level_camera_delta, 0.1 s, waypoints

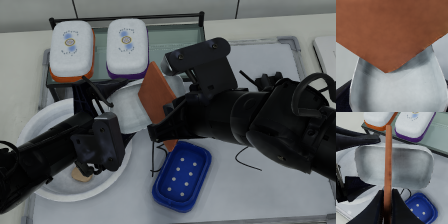R 4 473 293, -47 72 51, 84 19 51, 6. L -75 538 338, 60 36 71, 15 82 -55, 77. Camera 729, -1 85 52, 100 1 0

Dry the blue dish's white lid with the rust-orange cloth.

R517507505500504496494 L500501500501501500490
